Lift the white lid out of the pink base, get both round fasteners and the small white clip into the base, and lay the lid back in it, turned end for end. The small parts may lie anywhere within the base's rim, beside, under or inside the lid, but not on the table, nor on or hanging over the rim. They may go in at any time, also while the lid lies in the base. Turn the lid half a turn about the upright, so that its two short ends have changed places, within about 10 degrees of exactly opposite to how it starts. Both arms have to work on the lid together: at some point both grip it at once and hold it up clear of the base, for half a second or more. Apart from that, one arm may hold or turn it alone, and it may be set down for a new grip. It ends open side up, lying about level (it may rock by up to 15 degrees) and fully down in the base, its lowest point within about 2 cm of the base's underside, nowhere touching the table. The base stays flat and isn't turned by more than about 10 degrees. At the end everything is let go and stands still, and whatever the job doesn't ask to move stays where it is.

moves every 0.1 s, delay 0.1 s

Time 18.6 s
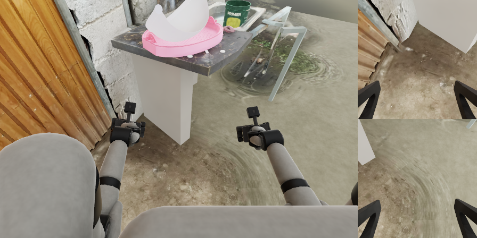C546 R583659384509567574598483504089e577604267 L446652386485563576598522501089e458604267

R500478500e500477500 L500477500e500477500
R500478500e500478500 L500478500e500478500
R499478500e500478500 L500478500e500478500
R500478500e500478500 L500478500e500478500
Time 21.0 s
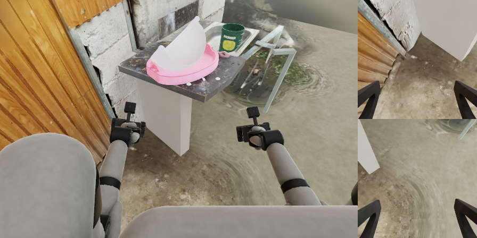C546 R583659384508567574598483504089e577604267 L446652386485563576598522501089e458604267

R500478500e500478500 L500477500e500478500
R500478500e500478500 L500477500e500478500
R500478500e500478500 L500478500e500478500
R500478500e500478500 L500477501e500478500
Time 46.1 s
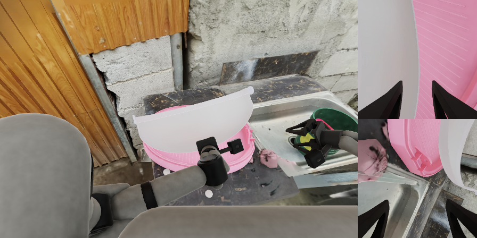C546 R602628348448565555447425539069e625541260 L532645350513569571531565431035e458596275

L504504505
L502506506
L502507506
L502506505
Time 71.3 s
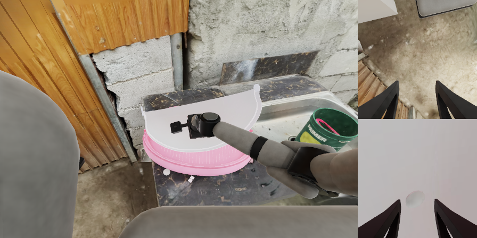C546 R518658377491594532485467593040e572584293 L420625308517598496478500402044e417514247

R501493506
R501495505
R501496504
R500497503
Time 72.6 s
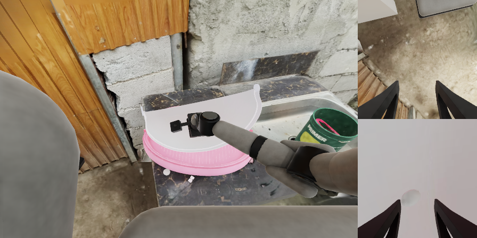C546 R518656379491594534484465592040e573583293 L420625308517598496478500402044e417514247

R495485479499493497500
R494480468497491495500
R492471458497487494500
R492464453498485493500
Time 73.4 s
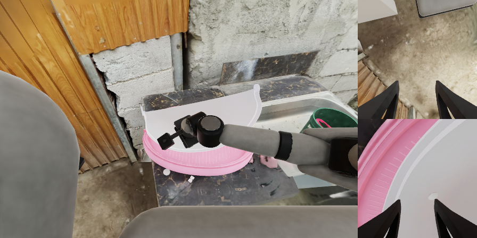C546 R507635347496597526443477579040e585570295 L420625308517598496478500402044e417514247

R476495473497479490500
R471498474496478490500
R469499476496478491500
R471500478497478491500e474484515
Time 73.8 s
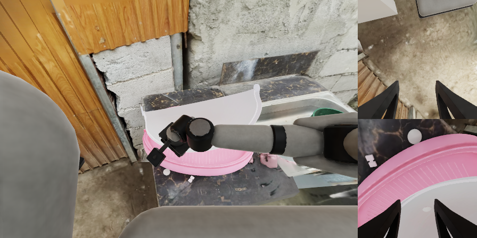C546 R497635338502598521419489558040e579565299 L420625308517598496478500402044e417514247

R475505480497481492500e475485514
R479507483497484493500
R486519489497489495500
R490532491497491496500
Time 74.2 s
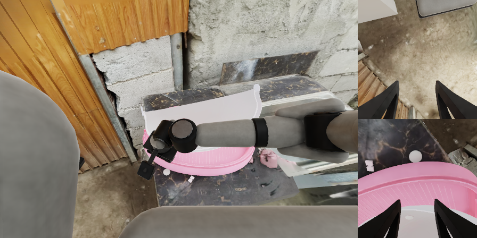C546 R490638334506598521409497542040e572564302 L420625308517598496478500402044e417514247

R497540495497495497500
R499543495498498499500e485514496
R499540497
R499539498
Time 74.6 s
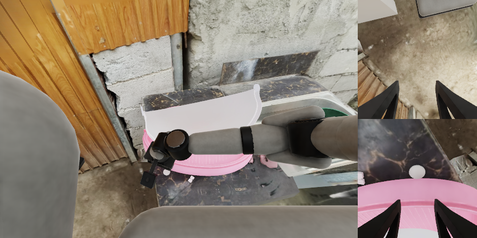C546 R490654335508598520408500540040e567568301 L420625308517598496478500402044e417514247

R498529497
R498520495
R496509495
R496504495
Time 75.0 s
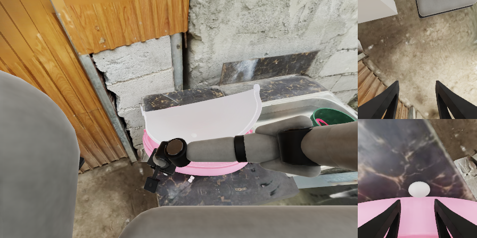C546 R491662335508598519408500540040e564572300 L420625308517598496478500402044e417514247

R498502495
R498501495
R498501495
R498501497
R499500498
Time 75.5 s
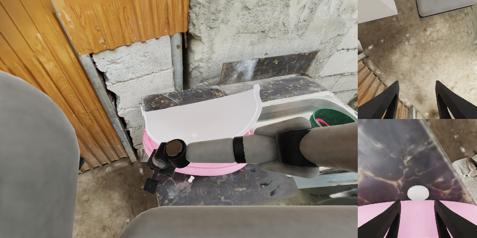C546 R490663335508598519408500539040e563572300 L420625308517598496478500402044e417514247

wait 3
R500502499
R500505498499500499500
R499507498
R498505497
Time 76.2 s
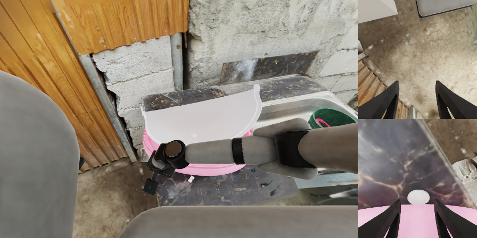C546 R490665334509598518408501539040e563573299 L420625308517598496478500402044e417514247

R498502498
R499501499
R500501500
R500501500
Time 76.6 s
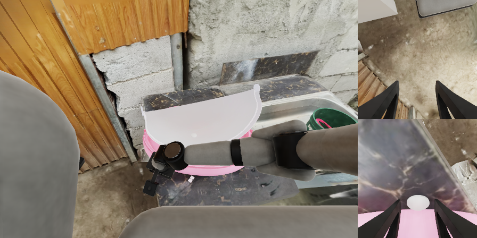C546 R490666334509598518408501539040e562574299 L420625308517598496478500402044e417514247

R499501500
R499501500
R499501499500499500495
R499500499500499500495
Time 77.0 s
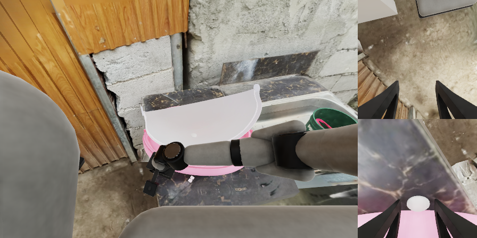C546 R490666334509598518408501539039e562574299 L420625308517598496478500402044e417514247

R500500499500500500494
R501500499500500500494
R501500499499500500494
R501500499499500500494
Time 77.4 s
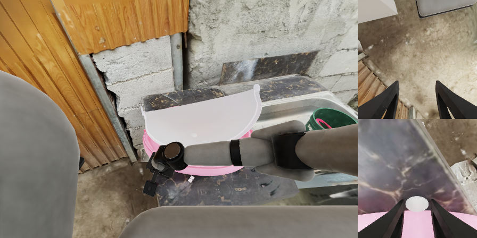C546 R489666334508598518408501538030e562574299 L420625308517598496478500402044e417514247

R501500499500500500494
R501500500500500500494
R500500499500500500494
R500499499500500500495
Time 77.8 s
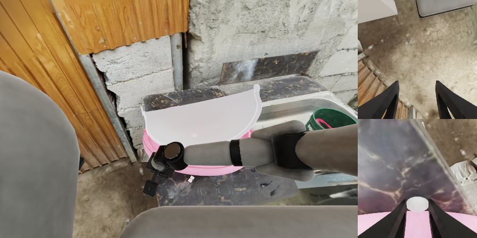C546 R489666334508598518408501538026e562574299 L420625308517598496478500402044e417514247

R500500499500500500495
R500500499500500500507
hold
hold
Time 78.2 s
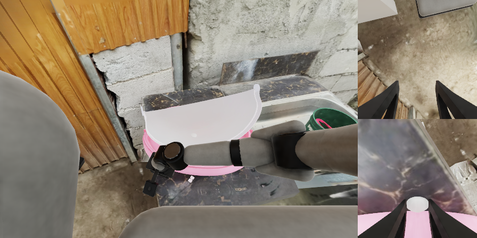C546 R489666334508598518408501538026e562574299 L420625308517598496478500402044e417514247

hold
R500494498
R499488498
R499472499
R501458502
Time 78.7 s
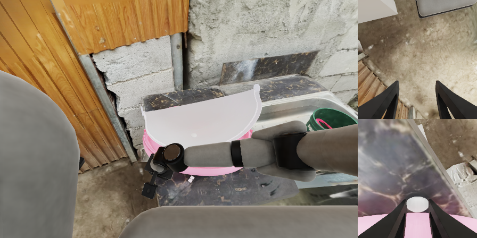C546 R488662331507598517407500537026e564572300 L420625308517598496478500402044e417514247

R501447503
R503443503501502499500
R509450511502505501500
R514459519502507502500
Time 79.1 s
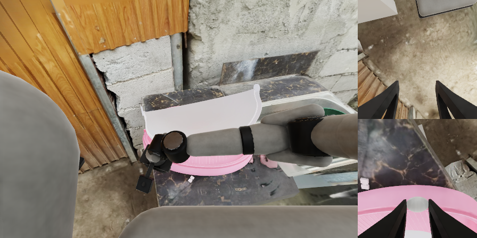C546 R487642330505598518407498538026e569565302 L420625308517598496478500402044e417514247

R526474528503512503500
R532482535504515504500
R541489544505518506500e528486496
R545492552505520508500e528489494
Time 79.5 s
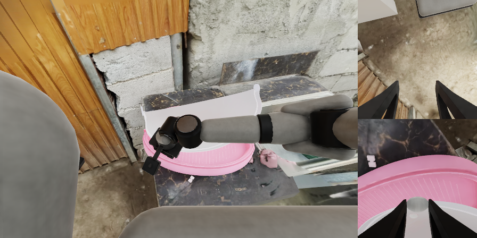C546 R498636341503598521416491554026e578560302 L420625308517598496478500402044e417514247

R550495556506522509500
R549499555506522509500
R544511541503518507500
R537517534502514505500
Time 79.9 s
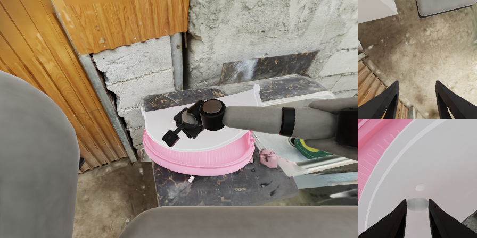C546 R517637364498596529437476574026e586561299 L420625308517598496478500402044e417514247

R529520530502511505500
R526522529502510505500
R524525527501509504500
R522527526501508504500
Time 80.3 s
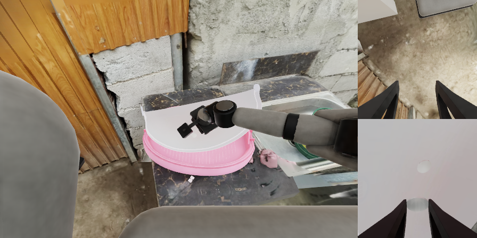C546 R529646374498595532448472581026e586565297 L420625308517598496478500402044e417514247

R516524525502507505500
R516522524502507504500
R511515518501505503500
R506507513502503502500
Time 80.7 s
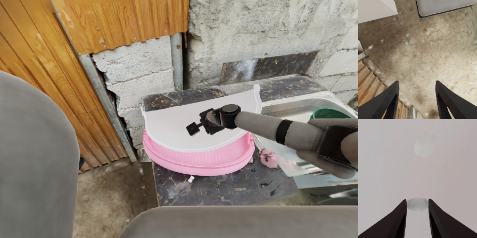C546 R537657382497594533459469586026e582571297 L420625308517598496478500402044e417514247

R499500508502501501515
R498496506501500501515
R499495505501500500511
R501495505
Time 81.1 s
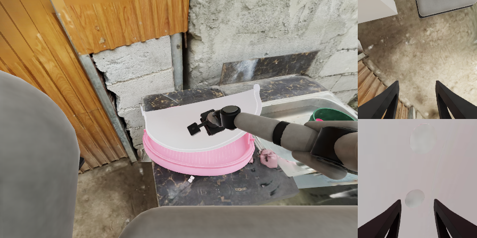C546 R536658383496594533459468585040e581572298 L420625308517598496478500402044e417514247

R500495504
R500495504
R500496504
R501496503
R501497502
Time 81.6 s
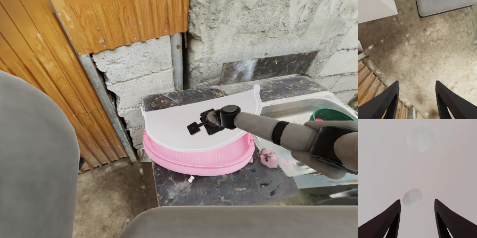C546 R536657384496594534459468585041e581572298 L420625308517598496478500402044e417514247

R501498501
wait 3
R499495496500499500495
R497492492499498499495
R493485480498495497494
R492479472498494495494
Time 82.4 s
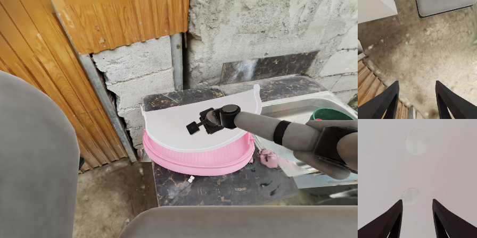C546 R534654381496594534455468583035e584569297 L420625308517598496478500402044e417514247

R488470461497491494495
R487465454497489493500
R485469446496487492500
R484476443496486491500
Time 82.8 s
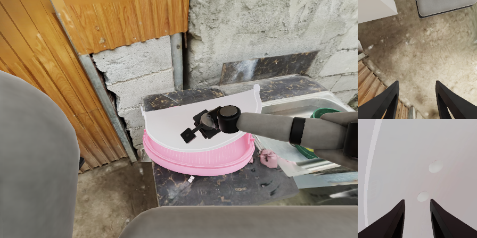C546 R526642362500595530440476576030e591562295 L420625308517598496478500402044e417514247

R483488440496485489500
R481494441497484489500
R481500445496485490500
R478501449497485491500
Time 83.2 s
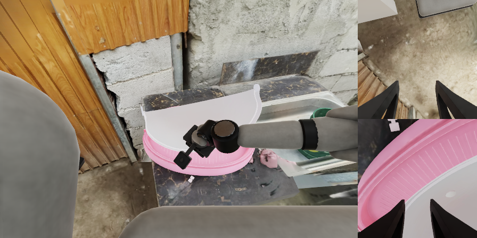C546 R520641337508597525422491562030e592556296 L420625308517598496478500402044e417514247

R482508462498488493500
R485515471498491495500
R492526485499495496500
R496536490498497497500
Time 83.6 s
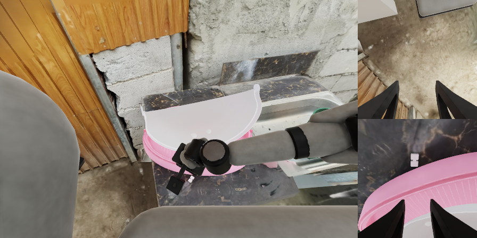C546 R514648327514596525414499552030e586560297 L420625308517598496478500402044e417514247

R498540495498498499500
R497539499
R497529499
R496519498
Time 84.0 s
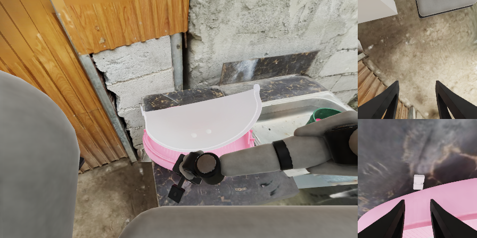C546 R516661327516596524414501551030e583566297 L420625308517598496478500402044e417514247

R495507499
R495502499
R497500498
R497500498
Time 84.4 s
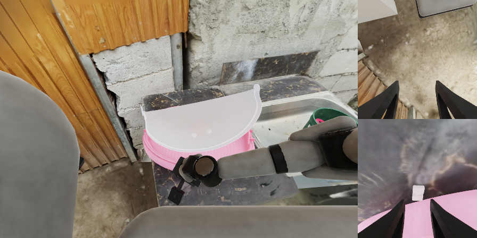C546 R514662327515596524414501551030e582568296 L420625308517598496478500402044e417514247

R498500498
R498500498
R498500498
hold
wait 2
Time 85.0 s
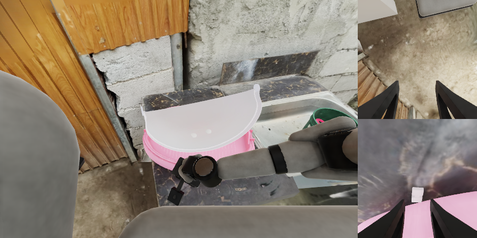C546 R514662327514596523414500551030e581568296 L420625308517598496478500402044e417514247

hold
R500502500500503500500
R500505500500507500500
R501504500500506499500
R501504499500504499500
R501504500500504499500
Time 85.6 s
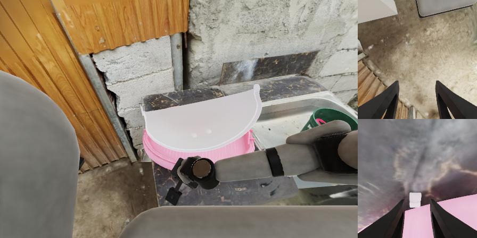C546 R513665327515596523417499556030e580570296 L420625308517598496478500402044e417514247

R502504499
R502502500
R502500501
R502500501
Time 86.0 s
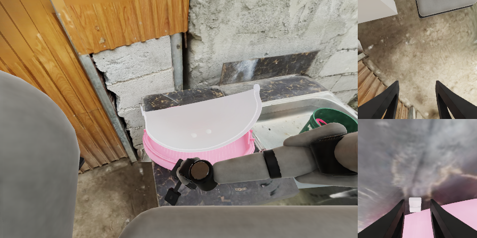C546 R513666326515596523418500557030e579571295 L420625308517598496478500402044e417514247

R502500501
R502501501
R502500501500500500495
R502500501500500500495
R502500500500500500494
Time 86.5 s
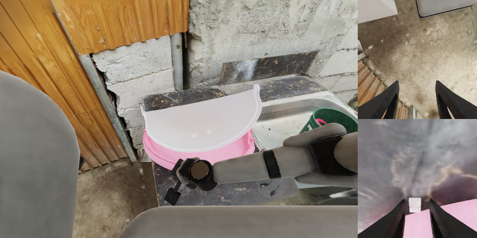C546 R513666327515596523418500557026e579571295 L420625308517598496478500402044e417514247

R502500500500501499494
R502500500499500500494
R502500500500500500494
R501500499500500500494
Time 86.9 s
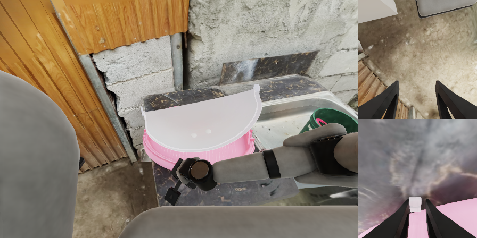C546 R513666327516596523418500557018e579571295 L420625308517598496478500402044e417514247

R501500498499500500494
R501500499499500500495
R501500499500500500495
R501500499500500500495
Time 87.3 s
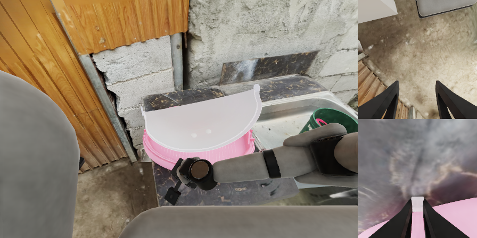C546 R513666327516596523418500557013e579571295 L420625308517598496478500402044e417514247

R501500499500500500495
R500500499500500500507
hold
hold
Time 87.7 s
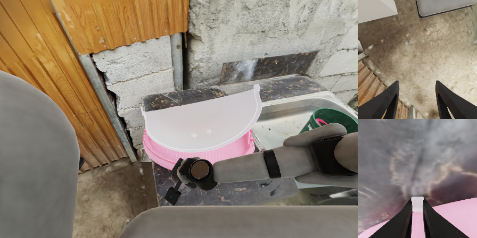C546 R513666327516596523418500557013e579571295 L420625308517598496478500402044e417514247

hold
R500494498
R500489497
R500476497
R499463500
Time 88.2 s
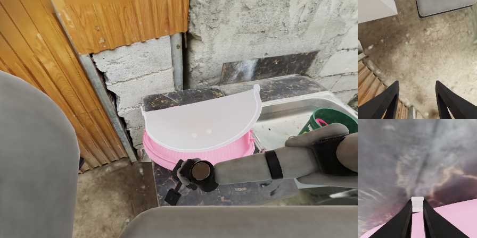C546 R513663324515596522418500557013e581569296 L420625308517598496478500402044e417514247

R499453503
R501450503501502500500
R505458511502504502500
R506467520502506503500
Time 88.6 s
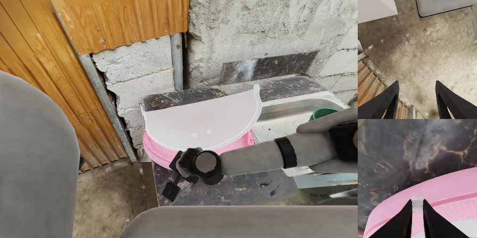C546 R512646324513597522418498558013e585562297 L420625308517598496478500402044e417514247

R510478534503509506500
R511483543504511508500
R514491553505513510500
R514498557504514511500
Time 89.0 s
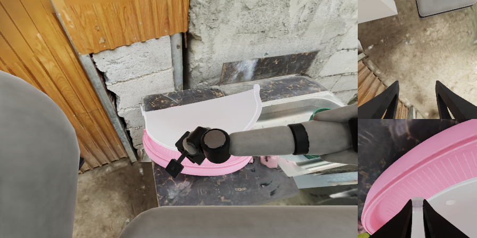C546 R517639342507596526429487569013e590559296 L420625308517598496478500402044e417514247

R516506553503514510500
R513510547503512509500
R507515539502509508500
R503517536502508508500
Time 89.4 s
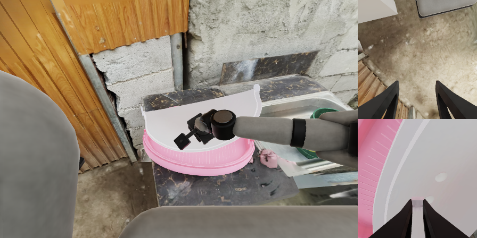C546 R526643363502595530446476580013e589564296 L420625308517598496478500402044e417514247

R499519533502506507500
R500522532502505506500
R499522529501505506500
R498520527502504506500
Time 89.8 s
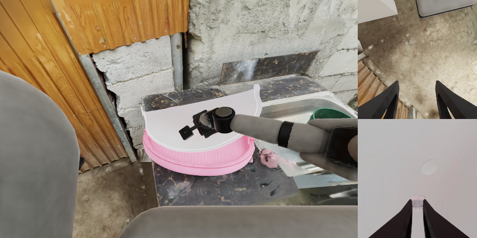C546 R529653376498595532455470584013e584570296 L420625308517598496478500402044e417514247

R495512520502502505500
R494507513501501503500
R493500508501500502515
R492495506502500501515
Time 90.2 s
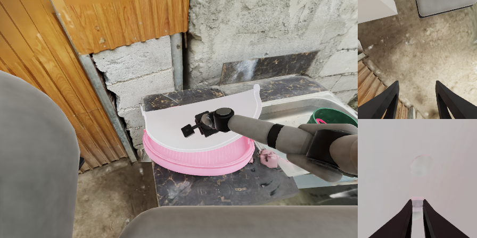C546 R529658381495595532460469586021e579573297 L420625308517598496478500402044e417514247

R494495504502499501510
R494495503
R495495503
R496495503
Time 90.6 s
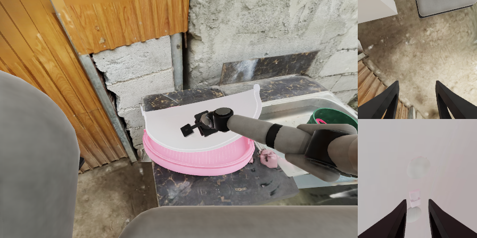C546 R529658381494594533459467585026e578574297 L420625308517598496478500402044e417514247

R497495503
R497496502
R498497502
R498497501
R499498501
hold
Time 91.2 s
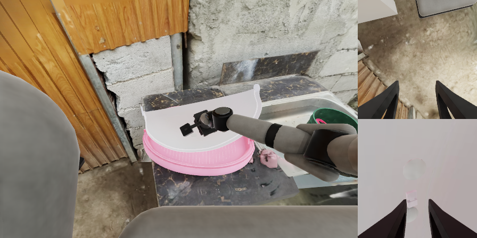C546 R528657381494594534459467585026e578574297 L420625308517598496478500402044e417514247

hold
R500494499500500499523
R501490497500500500523
R502480493500500500514
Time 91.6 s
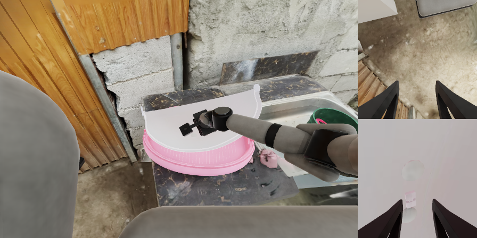C546 R526655381492593535458465584048e580573297 L420625308517598496478500402044e417514247

R509473490
R511462485
R510453482
R511449482
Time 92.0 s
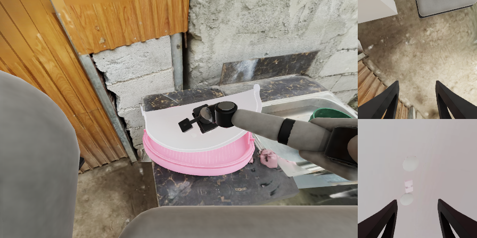C546 R526640376492593535458465584049e588567296 L420625308517598496478500402044e417514247

R512449482
R512458484
R510467486
R508480489498502499500
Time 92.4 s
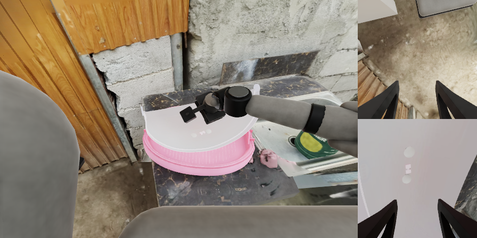C546 R528622371492593536458464583049e596558294 L420625308517598496478500402044e417514247

R507489491498502499500
R505496494
R505501496
R504502496
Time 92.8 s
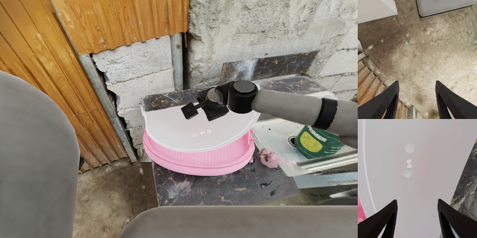C546 R529619369493593537459464583049e598555294 L420625308517598496478500402044e417514247

R504502496
R504502496
R503502497
R502501498
hold
